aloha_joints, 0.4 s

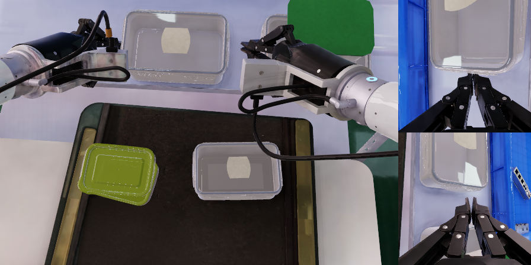R joints 99 -60 -62 74 -106 -49 23, 666 -22 408, 62 53 -58, 68 2 74, 0. L joints -96 50 56 -65 105 54 -11, 684 213 354, 68 -33 -66, -71 -4 -71, 0. Camera 228 20 1060, 38 4 -92, 10 -100 0
[-1.675, 0.864, 0.982, -1.126, 1.830, 0.947, -0.186, 0.00, 1.722, -1.039, -1.086, 1.288, -1.846, -0.858, 0.400, 0.00]

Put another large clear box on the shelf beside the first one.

[-1.674, 0.943, 1.028, -1.231, 1.978, 0.947, -0.397, 0.00, 1.689, -0.828, -1.024, 1.418, -1.677, -0.898, 0.277, 0.00]
